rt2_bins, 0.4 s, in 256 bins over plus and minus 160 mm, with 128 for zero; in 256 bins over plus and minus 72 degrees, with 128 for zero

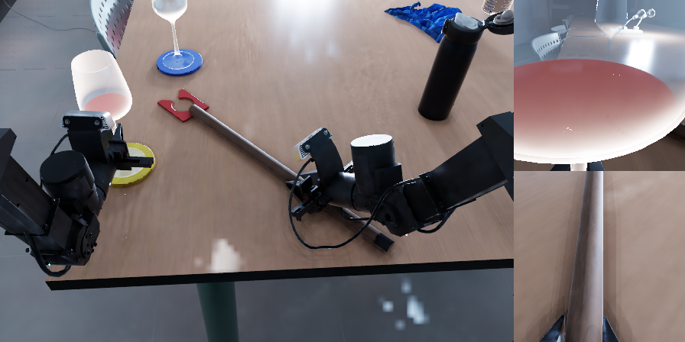R 459 -71 11, 63 61 -48, 68 -73 -3, 22. L 526 251 88, 99 -11 1, -11 -99 0, 8. Camera -58 23 598, 68 -3 -73, -4 -100 0

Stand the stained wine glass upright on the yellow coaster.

0 128 128 128 128 128 128 122 128 128 127 128 128 129 115
